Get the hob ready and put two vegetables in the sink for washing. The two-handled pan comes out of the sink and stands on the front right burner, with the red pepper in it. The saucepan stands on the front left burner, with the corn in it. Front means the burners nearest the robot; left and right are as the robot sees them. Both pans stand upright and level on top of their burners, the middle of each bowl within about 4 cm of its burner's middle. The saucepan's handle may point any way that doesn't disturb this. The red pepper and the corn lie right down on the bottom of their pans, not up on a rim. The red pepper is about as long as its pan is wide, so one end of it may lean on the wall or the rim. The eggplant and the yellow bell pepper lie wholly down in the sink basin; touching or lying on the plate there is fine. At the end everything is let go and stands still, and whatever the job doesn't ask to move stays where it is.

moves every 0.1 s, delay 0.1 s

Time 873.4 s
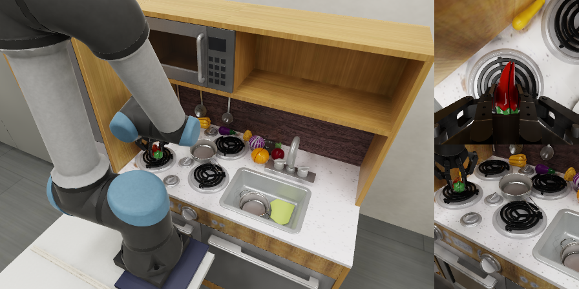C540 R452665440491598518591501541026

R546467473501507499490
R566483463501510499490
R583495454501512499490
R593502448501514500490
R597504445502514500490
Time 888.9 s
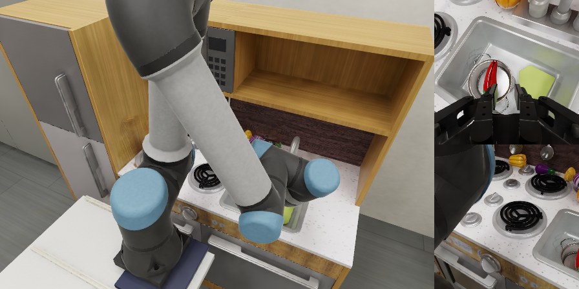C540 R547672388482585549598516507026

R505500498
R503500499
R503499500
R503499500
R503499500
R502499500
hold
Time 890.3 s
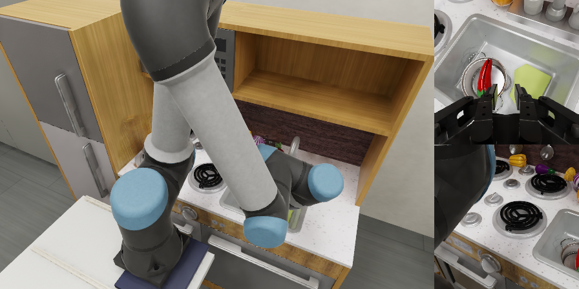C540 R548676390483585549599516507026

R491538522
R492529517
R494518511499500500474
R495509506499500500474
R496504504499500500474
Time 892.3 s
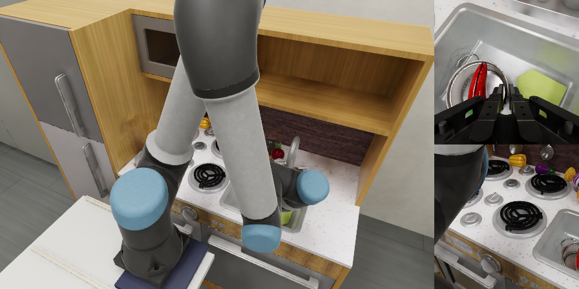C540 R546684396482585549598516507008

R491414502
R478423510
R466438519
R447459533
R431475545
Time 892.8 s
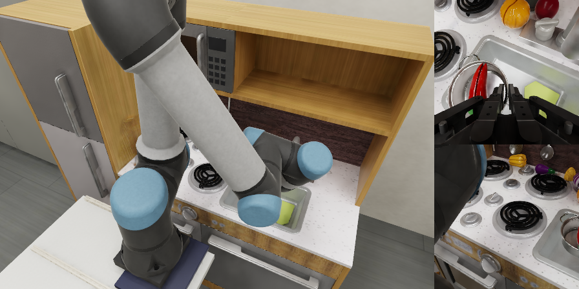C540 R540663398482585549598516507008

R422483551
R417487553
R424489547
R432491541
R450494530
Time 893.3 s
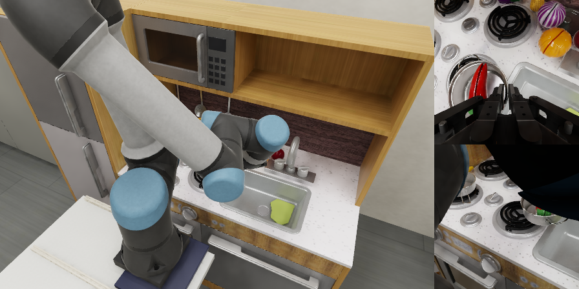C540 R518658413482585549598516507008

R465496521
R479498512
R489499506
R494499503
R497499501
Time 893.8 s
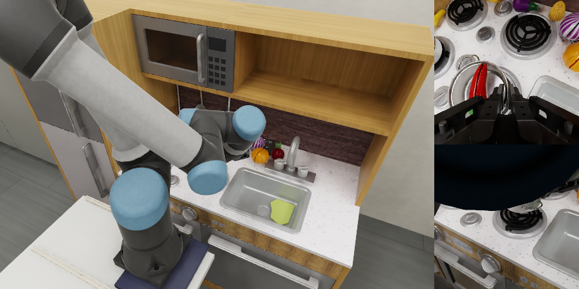C540 R510657418482585549598516507008

hold
hold
hold
R500517500
R501534500500501499493
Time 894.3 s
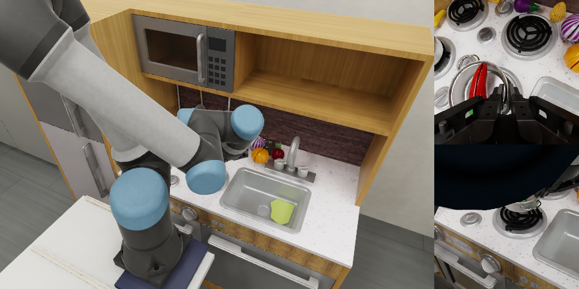C540 R509657419483585549598516507008

R501535500
R501530500
R500519500500500500519
R500510500500500501519
R500505500500500501519
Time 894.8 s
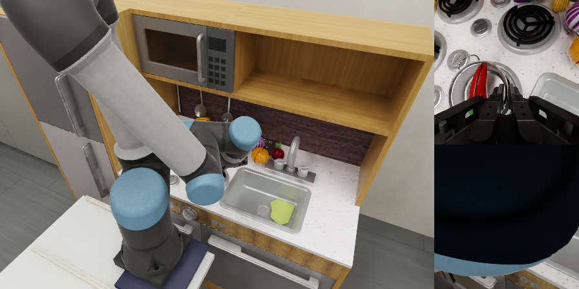C540 R510666419484586549599515507008

R500502500500500501519
R500501500500500500508
hold
hold
hold
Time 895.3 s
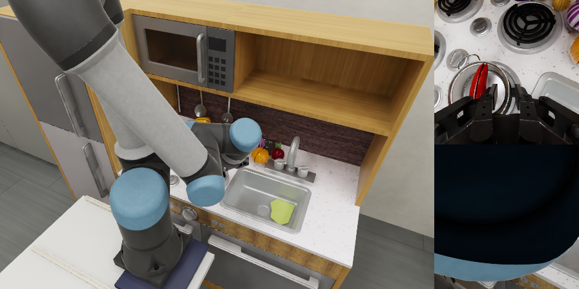C540 R510666419483585549599515507026

hold
hold
R501482495
R503464491
R506458495501502499500
R509456499501504497500
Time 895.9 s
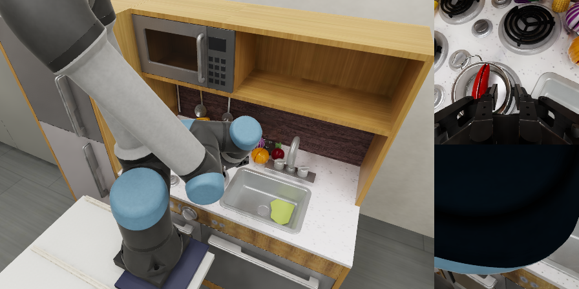C540 R510662418483585549599516507026

R513476518503508493519
R517495535505512490519
R522508551507516487519
R519511551507515488519
R521514559508516486506
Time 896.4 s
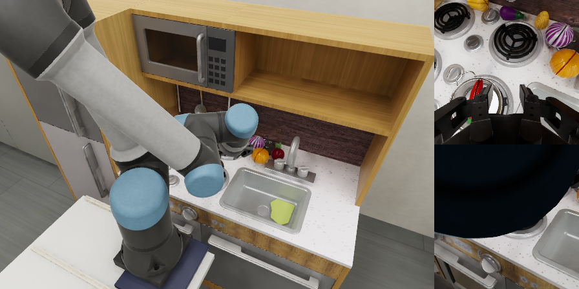C540 R515658426496584553600506497045

R516511551507514488500
R520510560507515485500
R523509569507516483500
R528506578507518480500
R532504585507518478500
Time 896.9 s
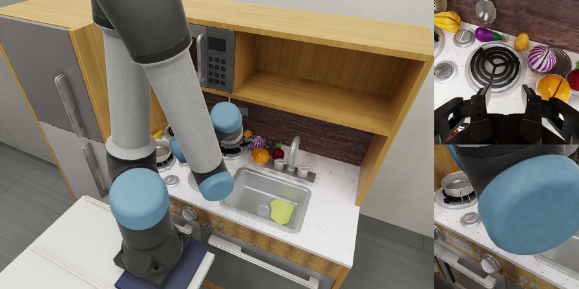C540 R522661443518580557598492481045

R528502575507516481500
R522501562506513484500
R515501543505509489500
R510500529504506493500
R506500516502503496500
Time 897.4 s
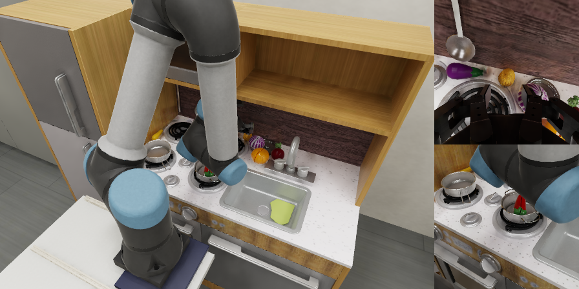C540 R529662462539572558591477467045

R504500508
R502500504
R502500502
hold
hold
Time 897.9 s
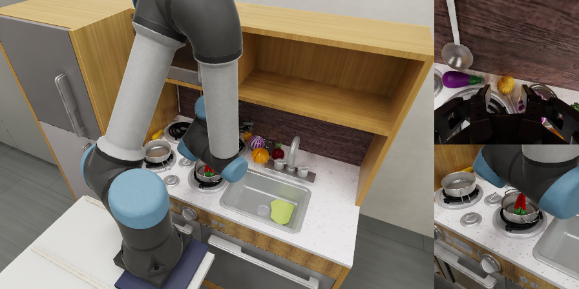C540 R530662464541571558591475466045

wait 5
R506513509
R512526519
R516533524
R518536527
R514529521
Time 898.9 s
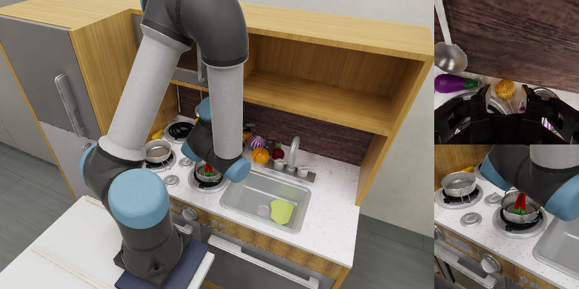C540 R533668469541571558591475466045

R510522515
R506513509500500500460
R503506504500500500460
R501502502500500500460
hold
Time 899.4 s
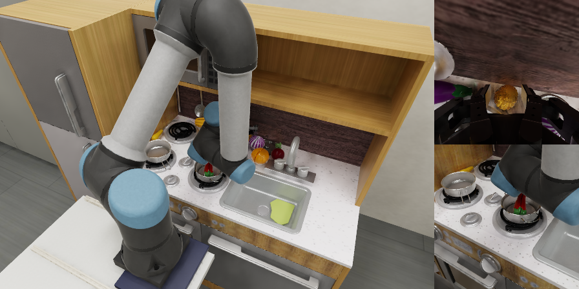C540 R536673472541571558591475466032

R500501500500500500468
R499501500500500500468
R499501500500500500469
R495482496504500499490
R490464492507500497490
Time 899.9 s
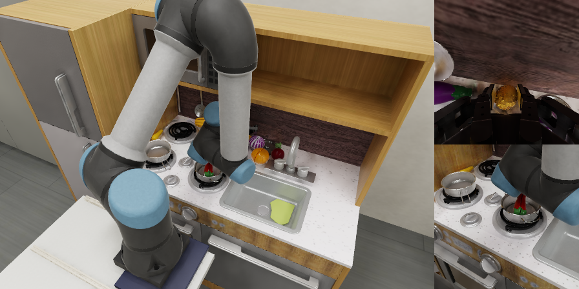C540 R535673472541570558591475465031

R475457485508500498490
R462454479507500499490
R437467470503501503490
R415481463498502507490
R402489459495503510490
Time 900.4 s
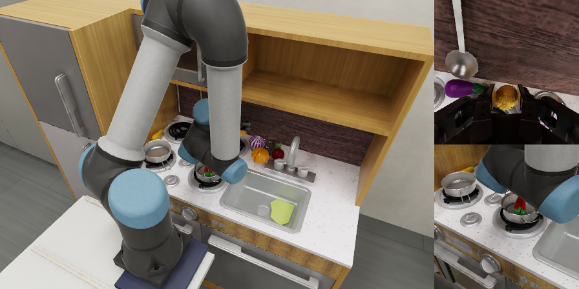C540 R524662467541567561590478464031

R395492456493504512490
R394491457492504513490
R393489458491504514490
R394485460490505516490
R394482463488505517490
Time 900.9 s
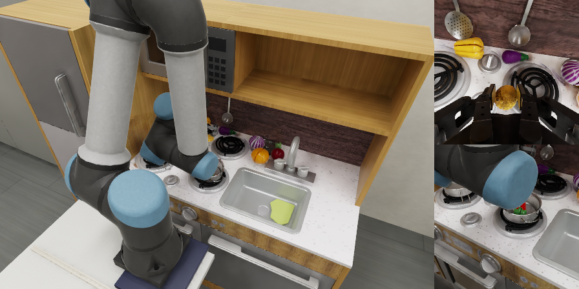C540 R492660455533577554591487462031

R395480464486506518490
R395480465484506518490
R409482469484505515490
R423484473486504513490
R445487480490503509490
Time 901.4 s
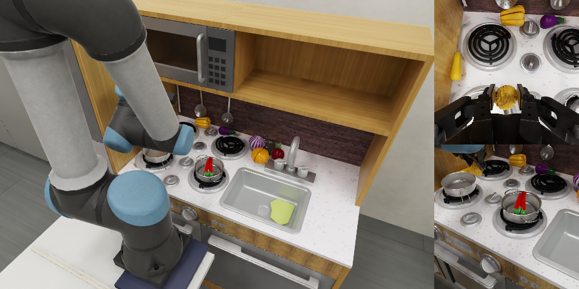C540 R461655445520590539591498458031

R463490486493502506490
R479493492496501503490
R490495497
R496496499
R499497500
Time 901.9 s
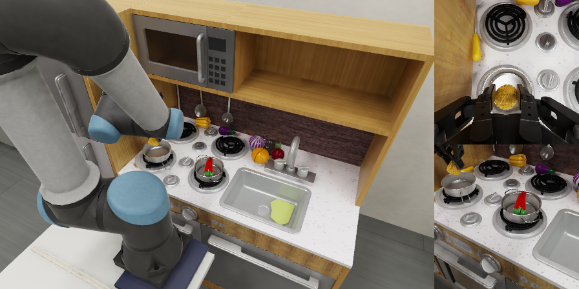C540 R453653442516593533590500456031

R500497501
R500498501
R500498501
R500498501
R500498501
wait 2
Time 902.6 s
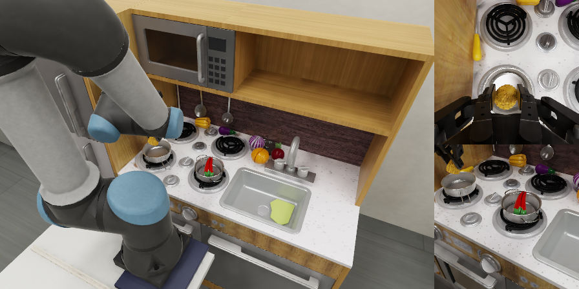C540 R452653442516593533590500456031

hold
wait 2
R502520501
R503540502
R503544501
R503541500
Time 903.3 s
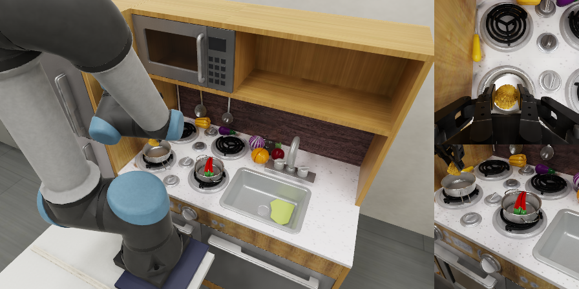C540 R453658443517593534590500456031

R502529498500500500515
R501518497500500500515
R500510497500500500515
R500506497499500500515
R500504498499500501511
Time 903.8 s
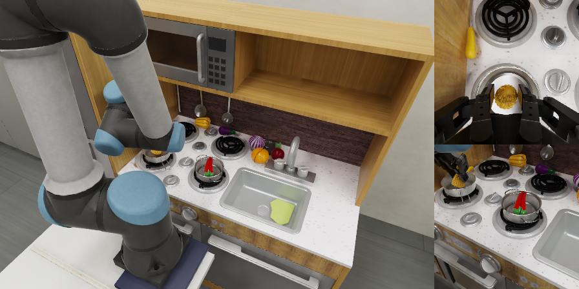C540 R453664443517592535590500456046

R500503498
R500503498
R500502498
R500502498
hold
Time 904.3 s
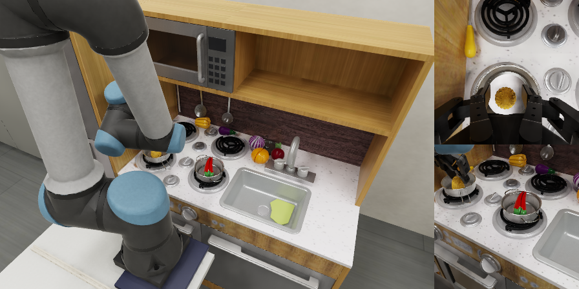C540 R453665443516593534590500456046

hold
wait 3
R499482498
R497464495
R501456499503499499500
R505454503505499498500
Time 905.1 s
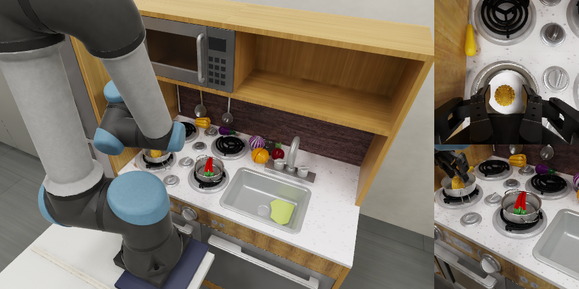C540 R453661442516593533590500456046

R518472519510497496536
R529491533514495494536
R545506552520493491536
R557516566523492489536
R563517574523491489522
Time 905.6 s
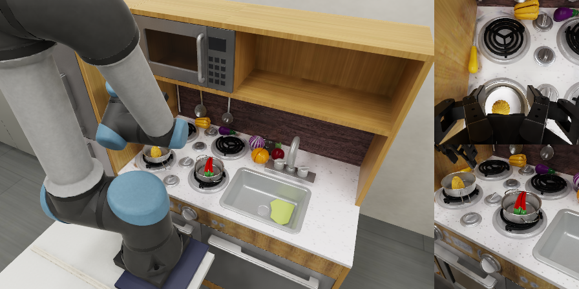C540 R461656451519587546592501461075

R567516577521491489507
R568513578518492491500
R568510579515492492500
R557507566511493494500
R545505553508495495500
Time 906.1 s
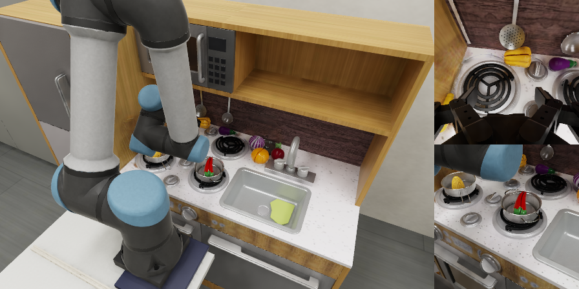C540 R481660474522574563595499469082

R531503537505496497500
R520501524503498498500
R512500514
R506499508
R503499504
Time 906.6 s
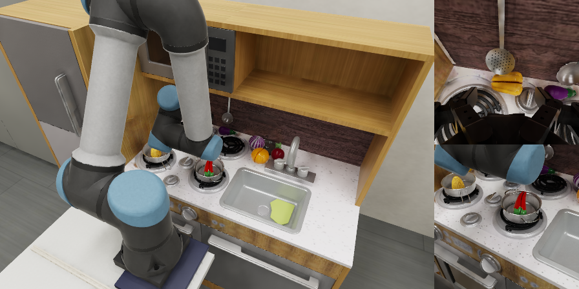C540 R488661482522571567596497472082

R501499502
hold
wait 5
R504513510
R507526521499499500500
R509534527
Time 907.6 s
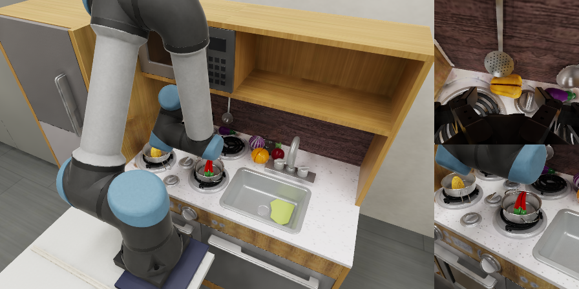C540 R489662484522571567596497472082

R509537529
R507530524
R505522517
R502513510500500500460
R501506505500500500460
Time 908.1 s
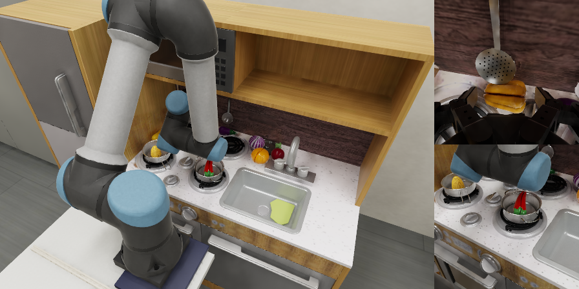C540 R492671491521571567596497472082

R500502502500500500460
hold
R499500500500500500460
R499500499499500500460
R499500499499500500460
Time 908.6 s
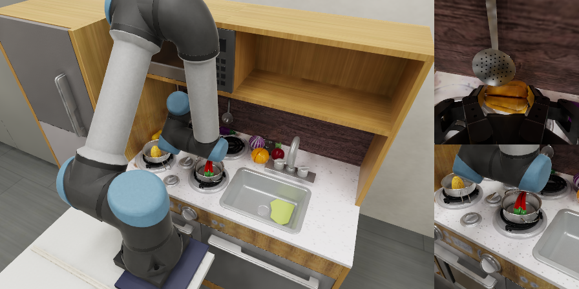C540 R492672492521571567596497472060

R499484488500501498460
R499469477501502496490
R503459460500503495490
R508453447499503495490
R522466430493504499490
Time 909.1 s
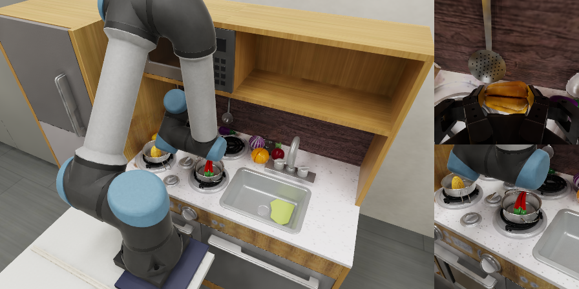C540 R492665486524571566596495471060

R534481417487505503490
R542491408483506505490
R546497403481507506490
R547500401482507506490
R548501401483507506490
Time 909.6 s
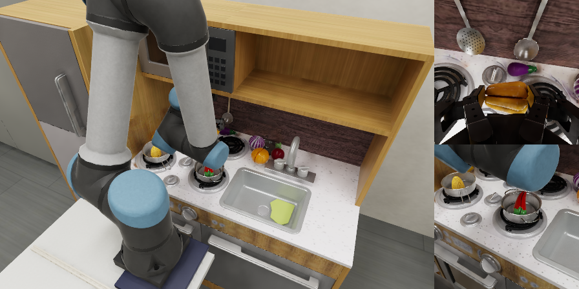C540 R504660460525581553594493466060

R549503402484507505490
R550504402485507504490
R555505406484507505490
R559506409484507505490
R566507415483507507490
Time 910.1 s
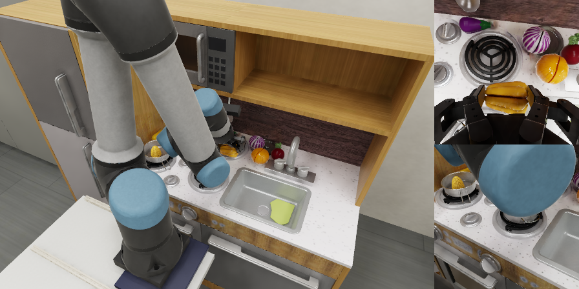C540 R520662431524590537592491461060

R571508419483507507490
R564515433485507507490
R556522445488506506490
R537540464492504504490
R521556480496502502490
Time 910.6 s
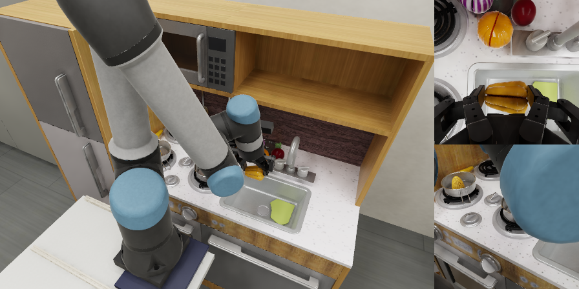C540 R539666410520596521589491456060

R509560491
R502559497
R499546499
R498534499
R498520499500500500519
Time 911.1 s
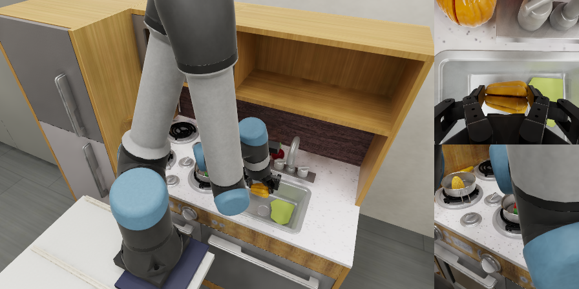C540 R541683408520596520589491455060

R498511499500500500519
R498505499500500500519
R498502499500500501519
R498501500500500501515
hold
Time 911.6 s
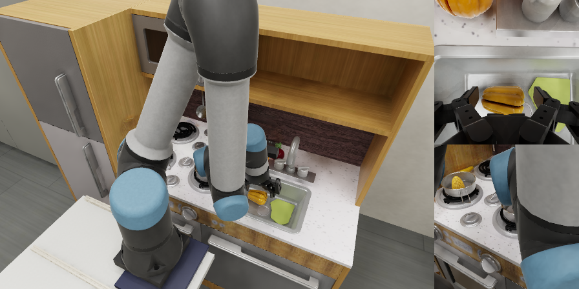C540 R541685408519596520589491455078

hold
hold
hold
hold
R500481500
R499463499
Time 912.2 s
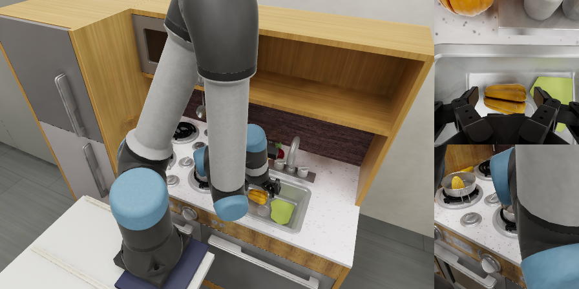C540 R541685408519596520589492456079

R492444505502499499500
R486432511504499499500
R473441527509497499500
R461454541513495499500
R449469559519493499506
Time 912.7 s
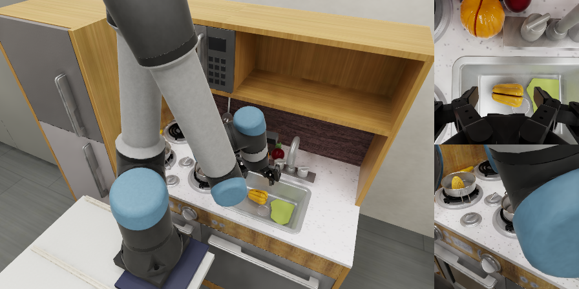C540 R537669412519595524590493456079

R440480573523491499506
R446486578523489499506
R453489579522488499506
R462492588521488500500
R470496597521489500500
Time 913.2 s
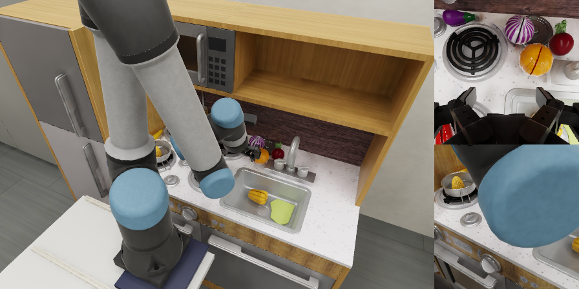C540 R522663434517587547594501465085

R474498602521491501500
R477500605521492501500
R480501588517494501500
R484502570514495501500
R488502548509497501500
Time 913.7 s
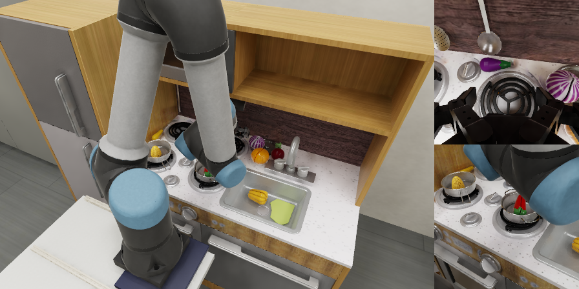C540 R516662463512575565596507474085

R492502531506498500500
R495501517503499500500
R497501509
R499501504
R499502502
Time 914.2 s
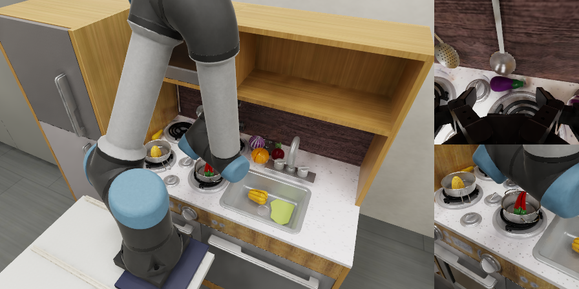C540 R514662470511572569597508476085

R500502501
hold
hold
hold
hold
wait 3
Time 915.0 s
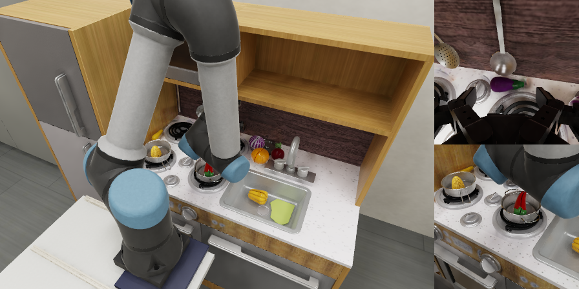C540 R514663470511572569597508476085

hold
R502513510
R504526521
R505534528
R505537531
R504530525
R502522518
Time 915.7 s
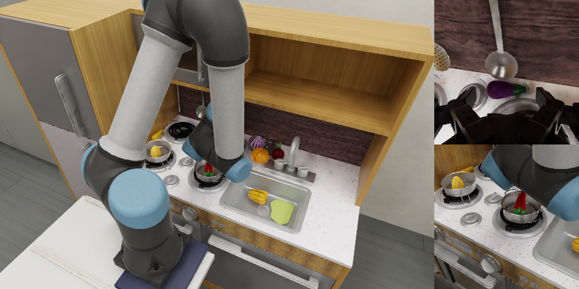C540 R516671477511572569597508476085

R501513510500500500460
R500507505500500500460
R500503502500500500460
hold
R500500500500500500460
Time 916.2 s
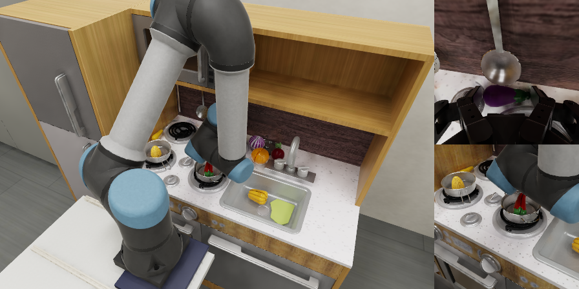C540 R516674480511572569597508476062

R500499499500500501460
R500499499500500501460
R496483489501501498460
R493466479502501496490
R495457462500502496490
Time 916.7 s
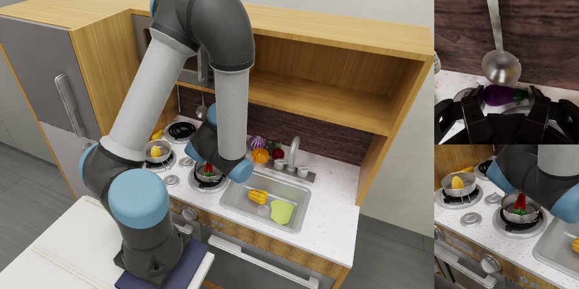C540 R515672479511571569597508476062

R498452447497503496490
R507465426490503499490
R515479408483504503490
R520488398479504505490
R523493392477505507490
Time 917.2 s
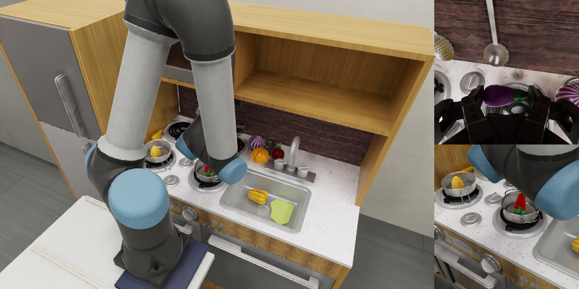C540 R517661459514577562596504472062

R524496391477505508490
R525498391477506508490
R527503392477507509490
R529506393476508509490
R529510393476508508490
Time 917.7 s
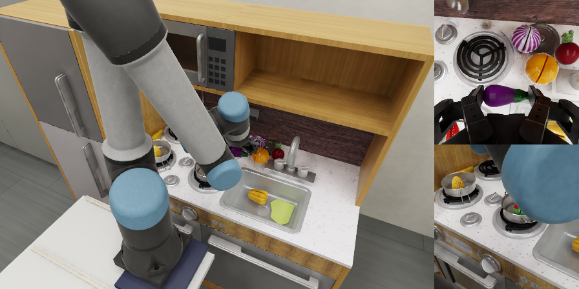C540 R526661427511591540594504465062

R528513392476508506490
R524518405479507504490
R520523417482506503490
R512541443488504502490
R506557465493502501490
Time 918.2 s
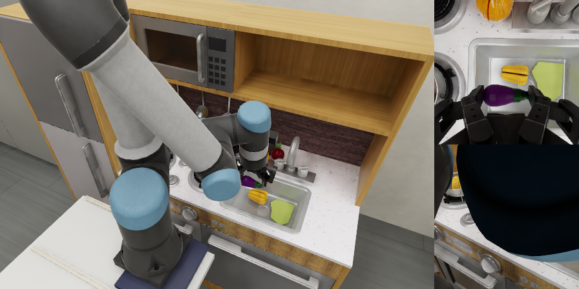C540 R534667398508598518590501457062

R501562483497501501490
R498561494
R497548498
R497536500
R497522500500500500519
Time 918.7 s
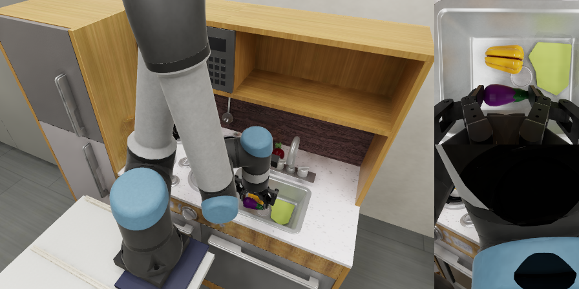C540 R535684394507598516590500457062

R498512500500500500519
R498506500500500500519
R498502500500500500519
R498501500500500500514
R498500499
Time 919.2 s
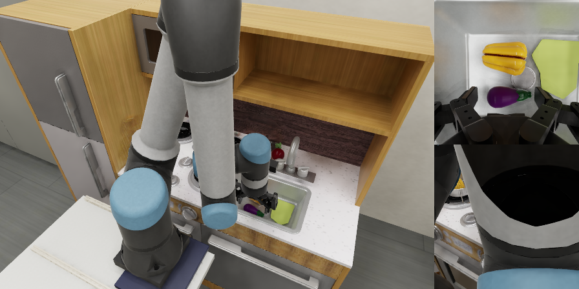C540 R534687394508598516590500457081

R498500499
hold
hold
hold
hold
